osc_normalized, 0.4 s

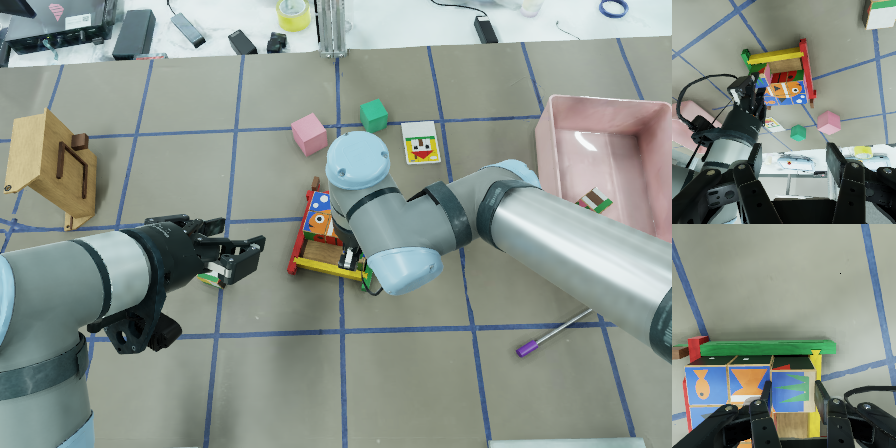R 451 -33 73, 1 0 -100, -96 26 0, 45. L 394 125 293, 50 -42 -76, 49 86 -15, 65. Camera 177 -20 801, 41 3 -91, -2 -100 -4

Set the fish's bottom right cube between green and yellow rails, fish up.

[-0.002, 0.001, -0.003, 0.000, 0.000, 0.000, 0.75, 0.000, 0.000, 0.000, 0.000, 0.000, 0.000, -0.48]
